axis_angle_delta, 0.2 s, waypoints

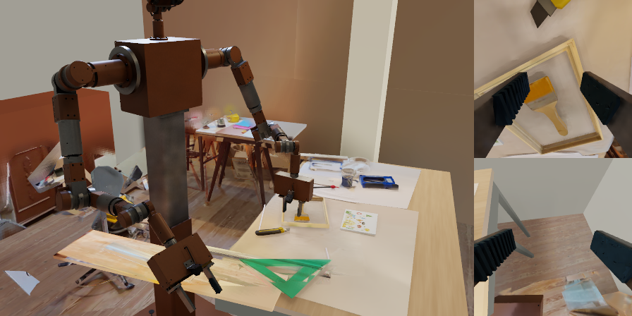R 601 -396 147, 75 0 -67, -2 -100 -1, 88. L 413 321 58, -2 0 -100, -99 -15 1, 59. Base. Camera 1257 -1036 873, -61 72 -34, 76 65 0

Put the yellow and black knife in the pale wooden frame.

right position: 0.0 0.0 0.0; rotation: 0.41 -0.72 -0.56 0.1
left position: -1.2 -7.4 0.7; rotation: -0.01 -0.01 -1.00 19.4; gripper: 5.8
